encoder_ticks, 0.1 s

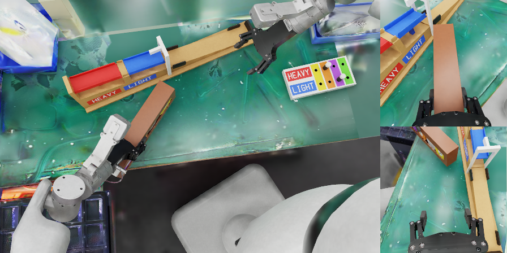R joints 85 71 -97 -97 51 15 56, 419 -183 176, 11 70 -71, 99 -16 0, 70. L joints -95 67 127 -106 -66 7 -20, 413 159 100, 34 -66 -67, -89 -45 -1, 47. Camera 192 124 948, 19 -12 -97, -53 -85 0
3014,2854,945,949,2629,2220,2683,70,969,2816,3494,844,1300,2124,1816,47

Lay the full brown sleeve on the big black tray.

3014,2873,946,942,2631,2221,2681,70,958,2864,3501,829,1308,2129,1814,26
